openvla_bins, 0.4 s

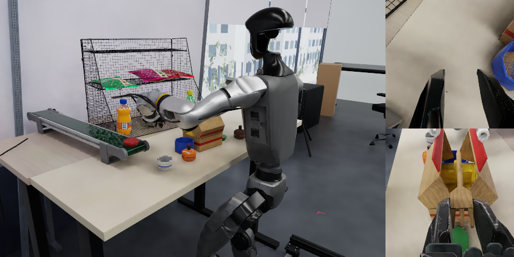R 125 -88 1223, -68 59 -44, -67 -24 70, 20. L -133 -8 1091, 10 45 89, 99 6 -14, 28. Camera 443, 1 -95 -32

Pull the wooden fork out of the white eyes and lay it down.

129 127 129 128 128 129 1 128 128 128 128 128 128 91
